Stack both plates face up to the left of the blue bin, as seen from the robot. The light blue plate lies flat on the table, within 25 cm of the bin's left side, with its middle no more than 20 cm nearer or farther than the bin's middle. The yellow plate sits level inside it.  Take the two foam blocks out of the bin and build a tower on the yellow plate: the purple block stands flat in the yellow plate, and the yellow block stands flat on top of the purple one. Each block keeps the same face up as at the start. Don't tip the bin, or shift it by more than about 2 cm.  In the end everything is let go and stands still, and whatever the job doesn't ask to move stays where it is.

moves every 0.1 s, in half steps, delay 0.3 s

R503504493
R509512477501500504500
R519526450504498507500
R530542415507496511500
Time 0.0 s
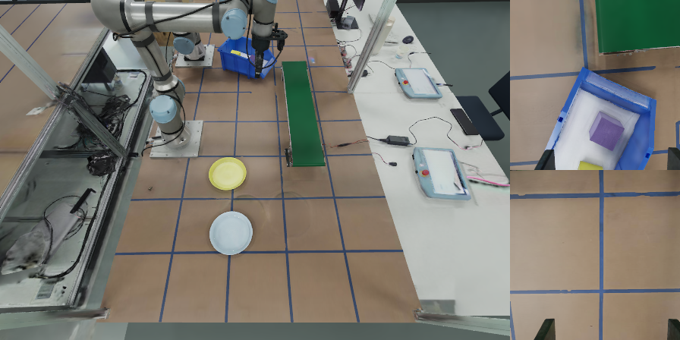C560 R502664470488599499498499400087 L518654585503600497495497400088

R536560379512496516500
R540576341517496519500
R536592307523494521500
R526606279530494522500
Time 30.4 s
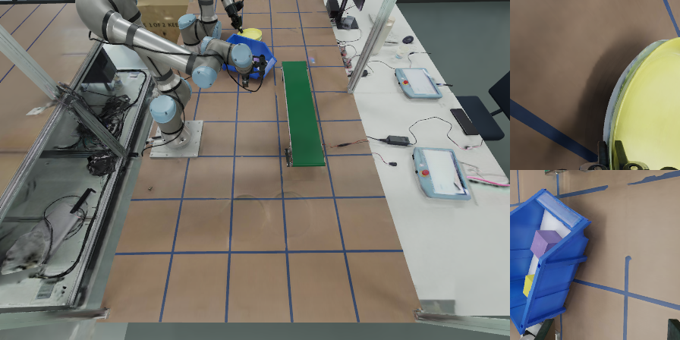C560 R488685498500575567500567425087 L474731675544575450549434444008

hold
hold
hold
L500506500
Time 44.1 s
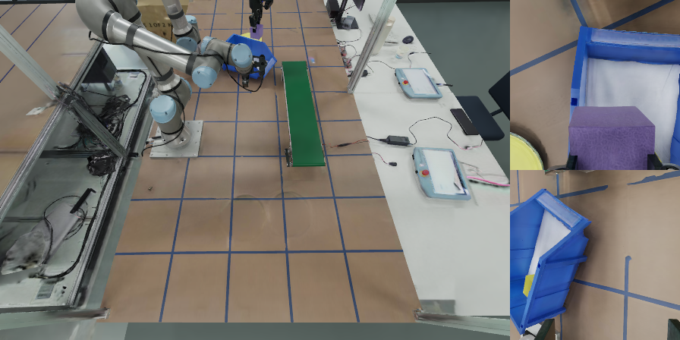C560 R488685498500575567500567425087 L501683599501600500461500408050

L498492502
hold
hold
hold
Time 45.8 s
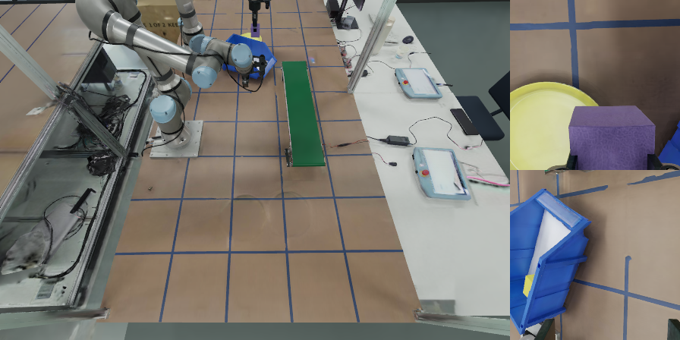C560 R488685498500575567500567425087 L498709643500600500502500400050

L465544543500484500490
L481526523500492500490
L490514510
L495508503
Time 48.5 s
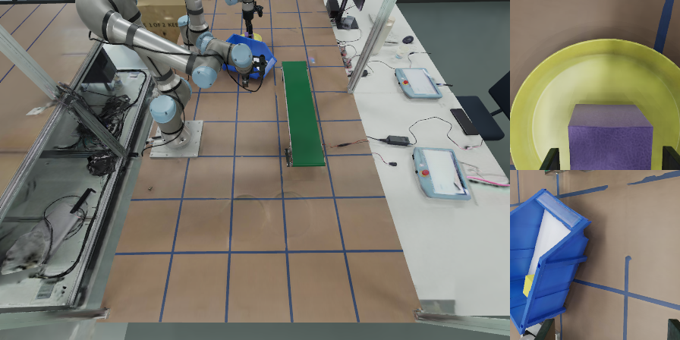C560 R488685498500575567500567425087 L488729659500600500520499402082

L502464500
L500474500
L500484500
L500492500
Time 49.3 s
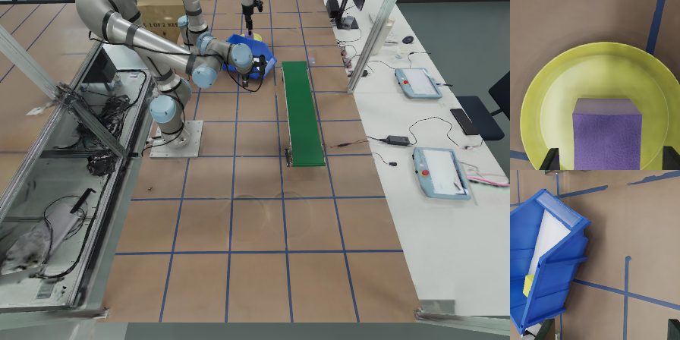C560 R488685498500575567500567425087 L488722659500600500520499402082

hold
hold
hold
hold
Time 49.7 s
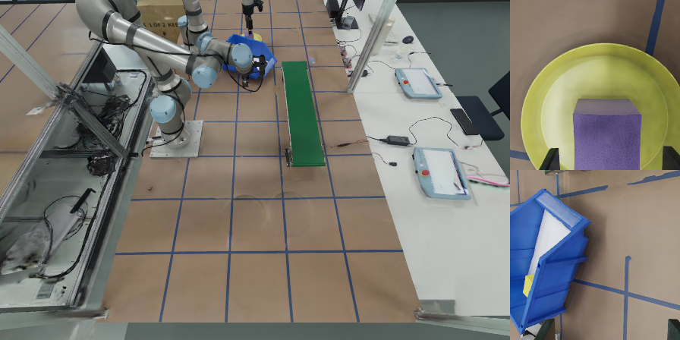C560 R488685498500575567500567425087 L488721659500600500520500402082

L499494488498502500500
L502470454496512501500
L501436405492524500500
L495400351485540499500
L478370306482550500500
L456352278480558501500
L458382323484546502500
L440384327486546501500
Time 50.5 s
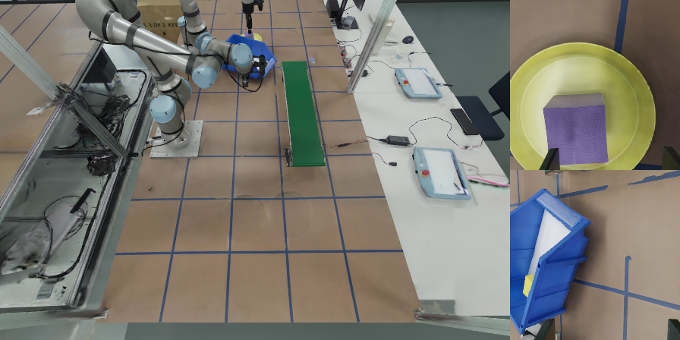C560 R488685498500575567500567425087 L488715650500600496512496401082

L434398345486540501500
L438416373490534500500
L452440408492524500500
L469464445496516501500
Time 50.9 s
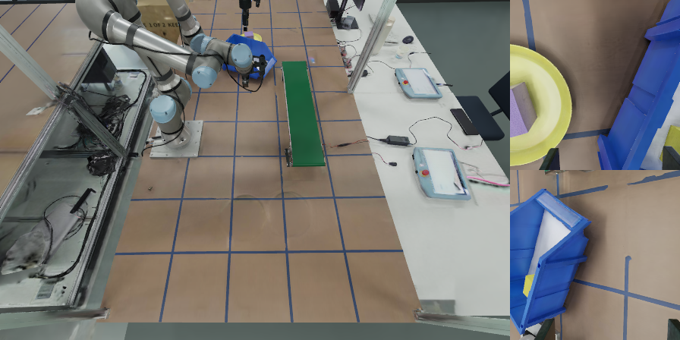C560 R488685498500575567500567425087 L483699627498599489491489401082

L483482471498508500500
L491492486
L497496495
hold
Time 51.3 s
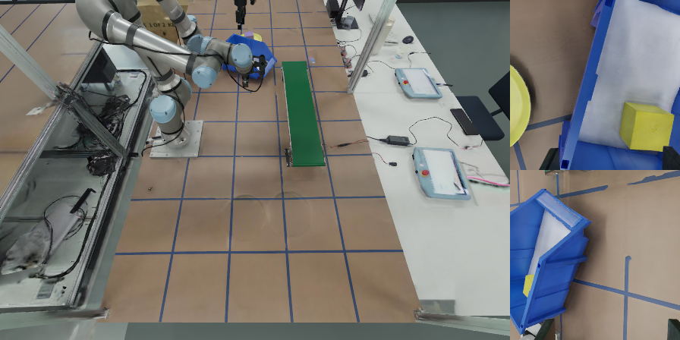C560 R488685498500575567500567425087 L477691614497599486480486403082

hold
hold
hold
hold
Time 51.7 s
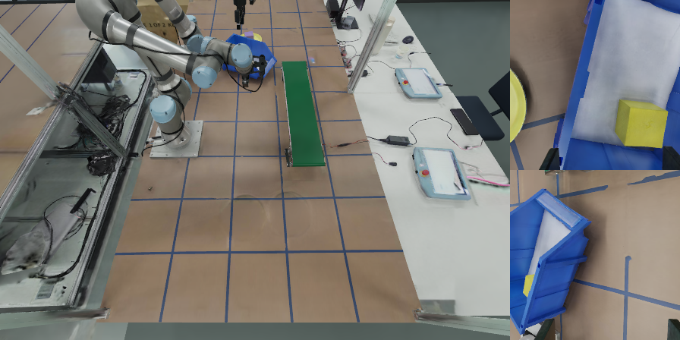C560 R488685498500575567500567425087 L477690613496599486478485403082

L493536479496506501500
L468612433492520502500
L433682388488532503500
L436666398488530503500
L426658400490528502500
L444606433492520502500
L461568456496512501500
L476538475498506502500
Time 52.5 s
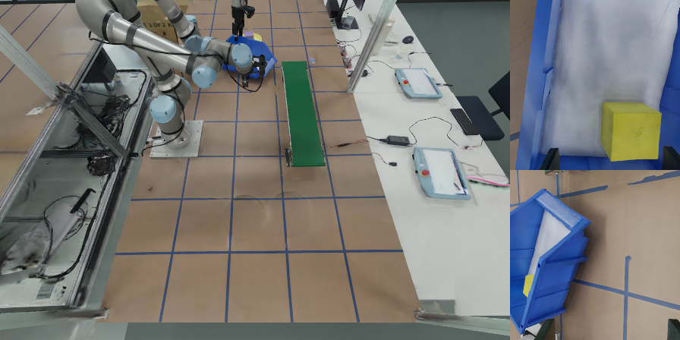C560 R488685498500575567500567425087 L472706603494598483469482407082

L487520489
L494510493
L498506498
hold
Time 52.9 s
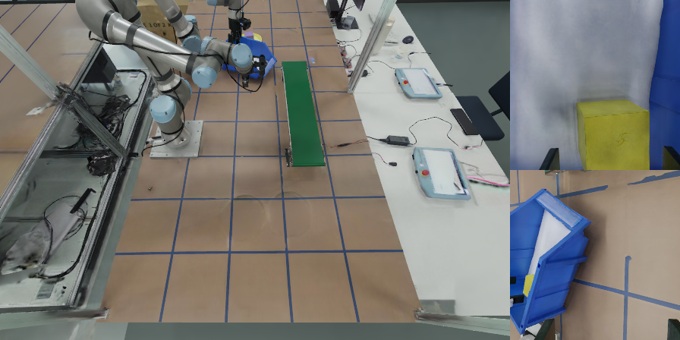C560 R488685498500575567500567425087 L466716597492598481463479409082

hold
hold
hold
hold
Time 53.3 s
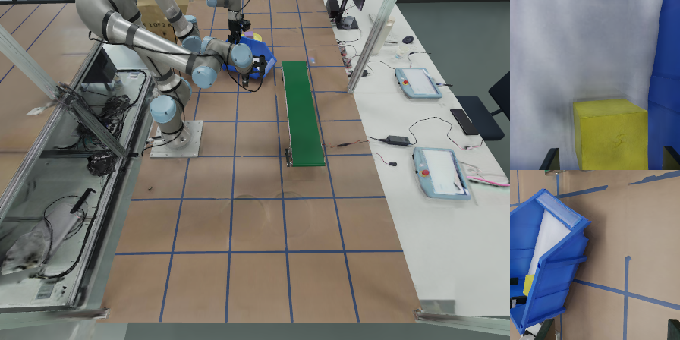C560 R488685498500575567500567425087 L466717596492598481463479409082

L498504498494498501500
L495510497488496503500
L495518495486496503500
L492524494487496505500
L494530491491496504500
L494532491493498504500
L496534491
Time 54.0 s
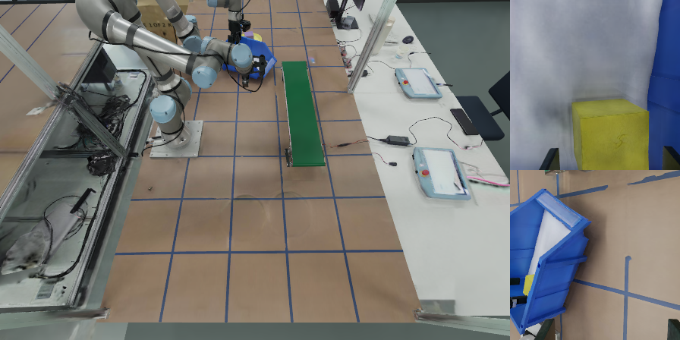C560 R488685498500575567500567425087 L465718596491597478465476410082

L496536491
L496536491
L495536489
L499524496515500493486
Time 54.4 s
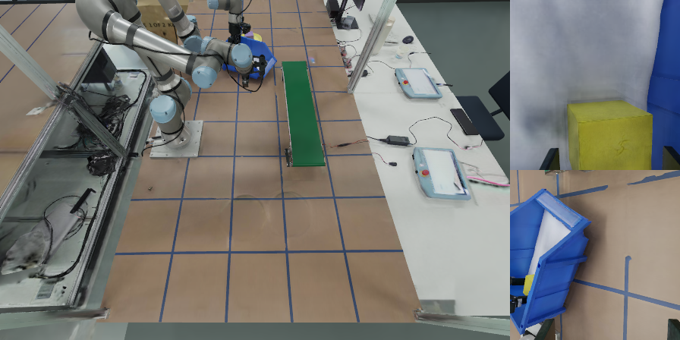C560 R488685498500575567500567425087 L465722595490596474466472410082

L503512503530500487486
L505500511545500482486
L506492515553500480490
L505490513543500482460
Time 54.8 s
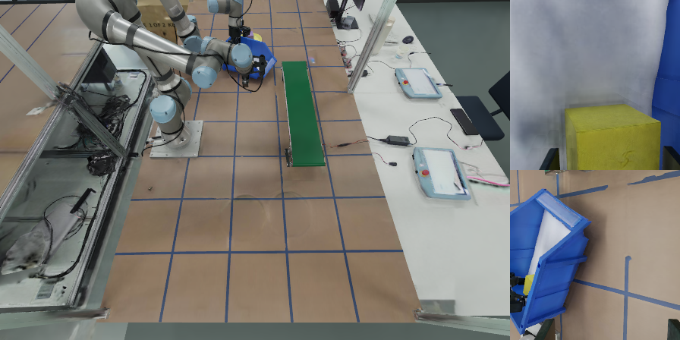C560 R488685498500575567500567425087 L464726594490596475466474410082

L504490509530500487460
L503492505517500492460
L502494502509500496460
L502496500503500497460
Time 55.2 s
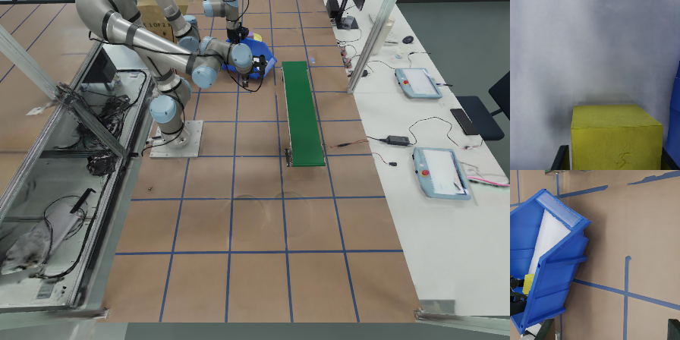C560 R488685498500575567500567425087 L465726596497600494465494407068

L502496500502500500460
L502488500500500500460
L500478500500500500460
L500470500
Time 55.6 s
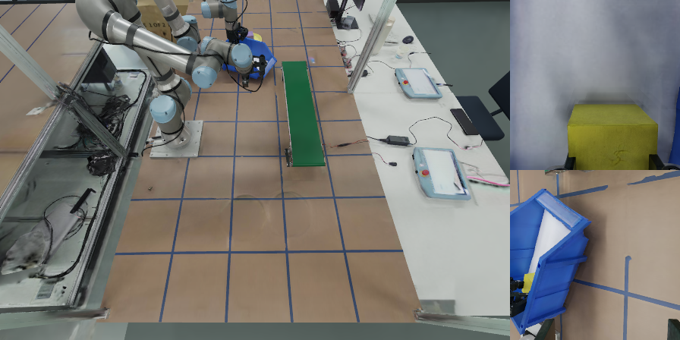C560 R488685498500575567500567425087 L465725596500600500465500407052

L500464500
L500460500
L500460500
L500468500
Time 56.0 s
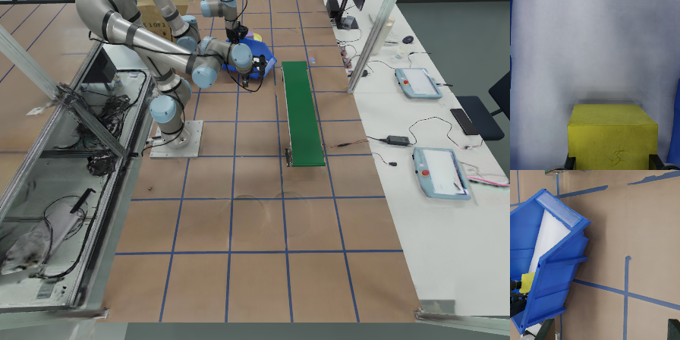C560 R488685498500575567500567425087 L465723596500600500465500407052

L498478500
L498488500
L498494500
L500498500
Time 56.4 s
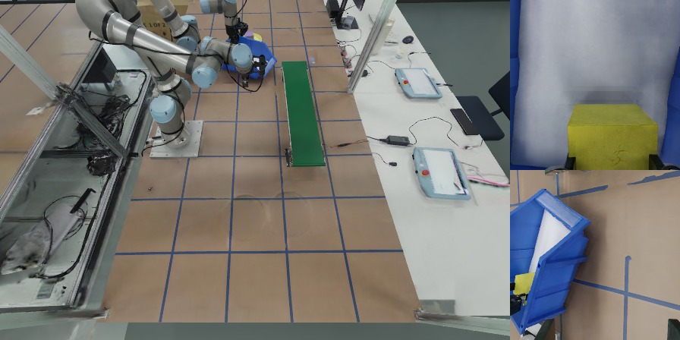C560 R488685498500575567500567425087 L465718596500600500465500406052

hold
hold
hold
L507486505
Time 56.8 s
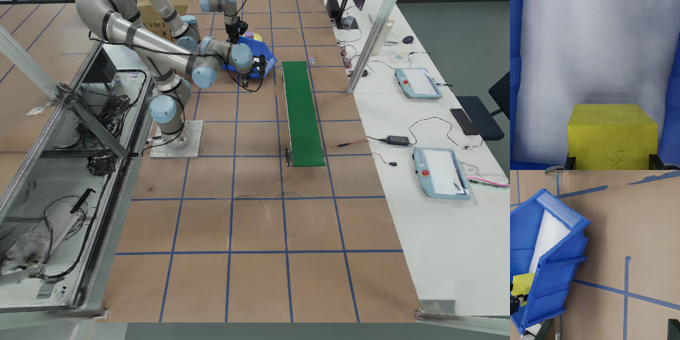C560 R488685498500575567500567425087 L465717596500600500465500407052

L527446519500494500490
L548390540500490500490
L561334560500484498490
L560294573502480498490
L547286573502480498490
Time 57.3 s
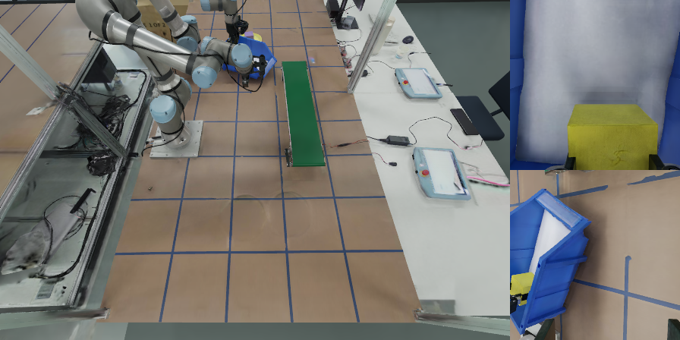C560 R488685498500575567500567425087 L466715597500600500465500406052

L528316561502484498490
L514370544502488500490
L506420525500494500490
L501458514
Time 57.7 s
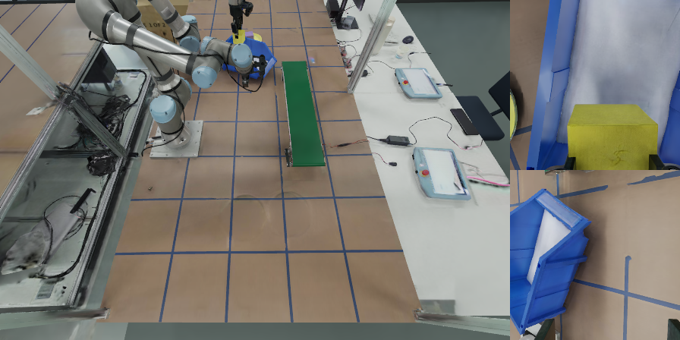C560 R488685498500575567500567425087 L474693605500600500472500404052

L501480506
L500490502
L500496502
hold
